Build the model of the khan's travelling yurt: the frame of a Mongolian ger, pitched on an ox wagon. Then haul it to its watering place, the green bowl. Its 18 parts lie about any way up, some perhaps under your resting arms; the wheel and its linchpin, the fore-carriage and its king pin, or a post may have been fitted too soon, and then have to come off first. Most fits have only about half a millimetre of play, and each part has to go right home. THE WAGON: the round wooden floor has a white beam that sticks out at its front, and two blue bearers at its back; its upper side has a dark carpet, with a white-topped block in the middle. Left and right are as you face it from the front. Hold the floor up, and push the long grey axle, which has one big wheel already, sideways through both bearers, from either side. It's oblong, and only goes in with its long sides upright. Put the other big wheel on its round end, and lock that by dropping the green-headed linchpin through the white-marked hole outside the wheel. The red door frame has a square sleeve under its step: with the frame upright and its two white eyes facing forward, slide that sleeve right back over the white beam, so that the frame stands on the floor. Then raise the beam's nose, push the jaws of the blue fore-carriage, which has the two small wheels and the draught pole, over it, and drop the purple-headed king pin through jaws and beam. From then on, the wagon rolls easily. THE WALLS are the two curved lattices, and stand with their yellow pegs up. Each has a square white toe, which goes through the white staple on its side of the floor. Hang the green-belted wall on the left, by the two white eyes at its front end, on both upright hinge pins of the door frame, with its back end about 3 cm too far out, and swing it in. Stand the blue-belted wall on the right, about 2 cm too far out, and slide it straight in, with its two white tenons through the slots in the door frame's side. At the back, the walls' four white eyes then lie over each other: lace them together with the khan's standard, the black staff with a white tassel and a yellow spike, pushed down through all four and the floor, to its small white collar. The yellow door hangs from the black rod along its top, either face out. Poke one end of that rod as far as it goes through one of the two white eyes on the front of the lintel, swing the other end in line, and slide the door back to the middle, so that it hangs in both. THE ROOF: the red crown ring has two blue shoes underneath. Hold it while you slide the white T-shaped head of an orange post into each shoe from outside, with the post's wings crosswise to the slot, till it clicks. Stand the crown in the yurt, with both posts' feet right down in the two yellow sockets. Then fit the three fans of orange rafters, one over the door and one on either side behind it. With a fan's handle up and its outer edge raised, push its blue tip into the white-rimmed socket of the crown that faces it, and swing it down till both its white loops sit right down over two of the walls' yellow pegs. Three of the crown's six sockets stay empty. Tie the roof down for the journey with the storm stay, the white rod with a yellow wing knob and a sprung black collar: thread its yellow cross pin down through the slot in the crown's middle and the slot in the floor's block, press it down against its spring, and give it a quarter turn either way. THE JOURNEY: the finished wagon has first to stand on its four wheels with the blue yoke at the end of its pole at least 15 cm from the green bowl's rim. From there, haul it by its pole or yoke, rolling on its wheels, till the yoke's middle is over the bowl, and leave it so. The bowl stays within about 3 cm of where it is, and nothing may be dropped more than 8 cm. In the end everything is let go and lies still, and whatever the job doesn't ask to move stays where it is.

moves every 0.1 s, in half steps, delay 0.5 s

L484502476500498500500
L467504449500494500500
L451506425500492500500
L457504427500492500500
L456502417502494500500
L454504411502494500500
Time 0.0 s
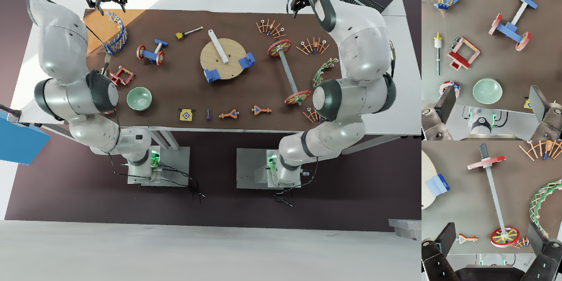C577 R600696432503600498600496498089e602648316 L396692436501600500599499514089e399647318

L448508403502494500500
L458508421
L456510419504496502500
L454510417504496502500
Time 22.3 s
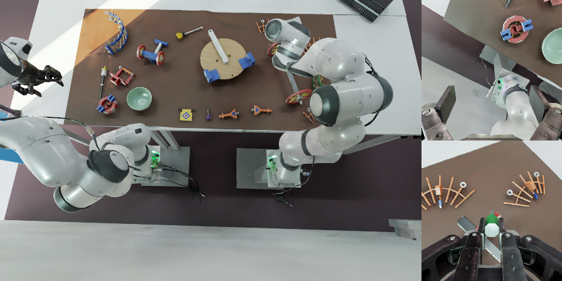C577 R598746454548570553580490440018e599649319 L340698351501600501589499547088e410661259

R432562577520514494490
R437566571520512494490
R445566565518510496490
R461550555514506496490
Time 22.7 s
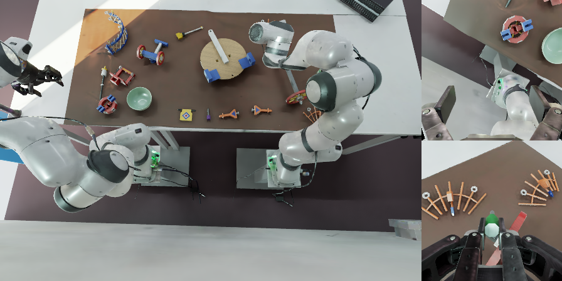C577 R590753461554565554575493434018e598654332 L340698351501600501589499547088e410661259

R475544548512504496490
R485538542510502496490
R489534538510500496490
R489532534510500496490
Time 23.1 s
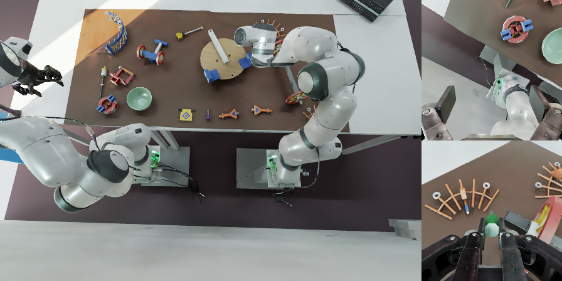C577 R580763467560559554569497428018e594662344 L340698351501600501589499547088e410661259

R489528530510500496490
R489524528510500496490
R491522528508500496490
R491520528508498496490
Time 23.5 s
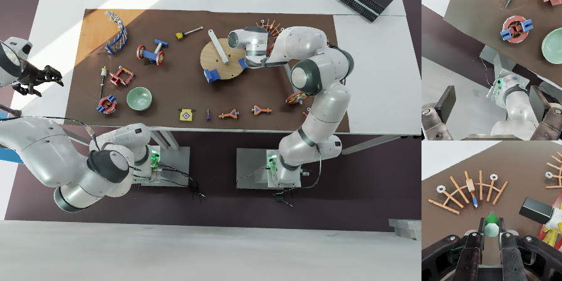C577 R578769470561558554568498426018e592667350 L340698351501600501589499547088e410661259

R491520530508498496490
R493518528508498498490
R493512526508498498490
R495508526508498496490
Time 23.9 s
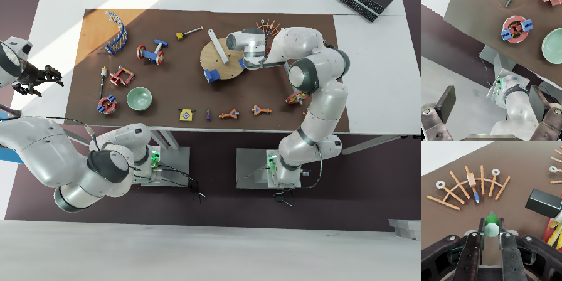C577 R577773470562558554567498426018e591669353 L340698351501600501589499547088e410661259

R495504526508498496490
R496502524508498496490
R496502524508498496490
R496504520506498498490
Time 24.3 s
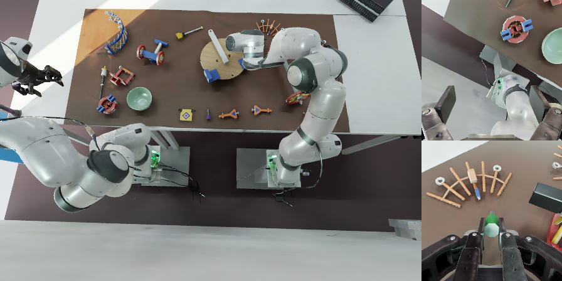C577 R576775471562558554567498425018e591670354 L340698351501600501588499547088e410661259

R498504514
R500502508
hold
hold
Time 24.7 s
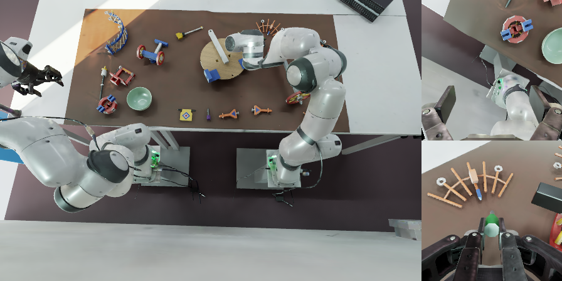C577 R576775472562556555567499426018e590671355 L340698351501600501588499547088e410661259

R500496498
R500498496
R500498496
R500498496
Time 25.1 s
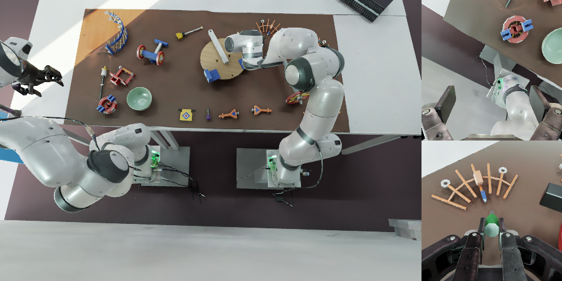C577 R576776474562555556567500426018e590673356 L340698351501600501588499547088e410661259

R500498496
R500498496
R500498496
R500498496
R500508496
R502516496
R502522496
R502526496
R502530498
R502532498
R500532500
R500528500
R500520502
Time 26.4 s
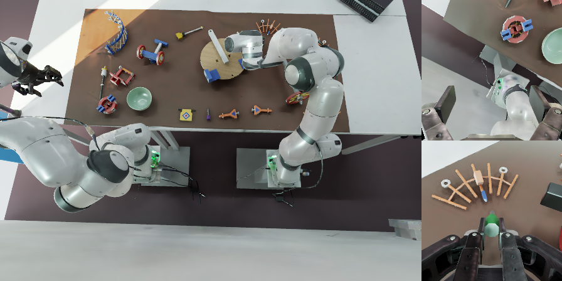C577 R576777474562555556567500426018e590673356 L340698351501600501588499547088e410661259

R500514502
R500510504
R500510504
R500510504
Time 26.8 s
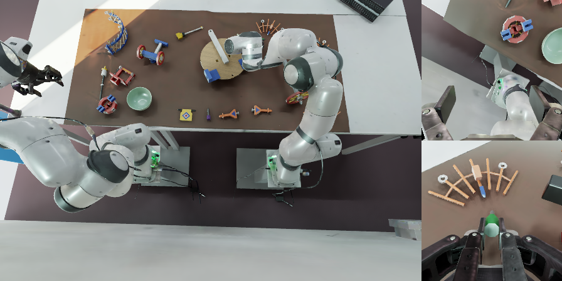C577 R576780474562555556567500426018e590674357 L340698351501600501588499547088e410661259

R500510504
R498508504
R498506504
R496502504
R498500504
R498500504
